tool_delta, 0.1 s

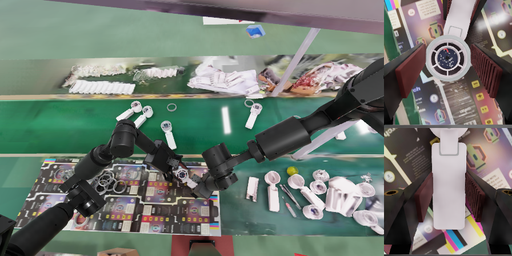R -2 783 162, -23 96 16, 58 0 81, 36. L -66 742 208, 42 90 -15, -35 1 -94, 55. Camera 810, -2 85 52, 100 3 0

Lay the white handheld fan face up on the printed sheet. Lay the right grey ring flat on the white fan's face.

R500500500500500500489 L499500502500500500492
